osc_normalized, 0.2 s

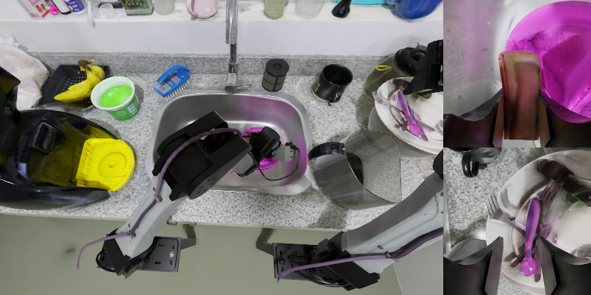R 413 -475 354, 52 4 -85, 7 -100 0, 43. L 405 -123 72, 66 -46 -59, -69 -7 -72, 34. Camera 55 3 715, 43 4 -90, 5 -100 -2

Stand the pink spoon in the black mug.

[-0.001, 0.002, 0.001, 0.000, 0.000, 0.000, 0.00, 0.000, -0.001, -0.005, -0.004, 0.003, -0.001, 0.37]
